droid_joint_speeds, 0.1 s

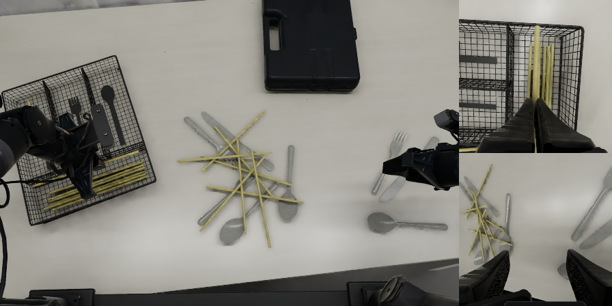R joints -38 85 -44 36 67 -49, 234 -331 145, 24 49 -83, -5 -85 -52, 59. L joints -3 92 -47 -18 45 79, 278 234 94, 11 -22 -97, -94 -34 -3, 4. Camera -2 0 849, 37 -3 -93, -3 -100 2

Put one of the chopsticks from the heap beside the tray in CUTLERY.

[0.00, 0.00, 0.00, 0.00, 0.00, 0.00, 0.40, 0.05, 0.38, 0.26, -0.30, -0.56, 0.44, 1.00]
